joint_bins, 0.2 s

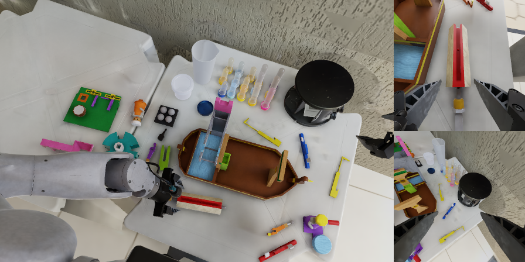R joints -36 -17 32 -89 36 29 48, 497 -302 290, 45 42 -79, 81 -57 16, 82. L joints 66 -26 -9 -110 -21 23 -18, 210 113 25, 9 -49 -87, -98 -17 0, 65. Camera 100 12 897, 37 13 -92, 34 -94 0

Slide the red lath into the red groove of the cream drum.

128 128 128 128 128 128 128 254 129 125 129 131 129 128 129 199
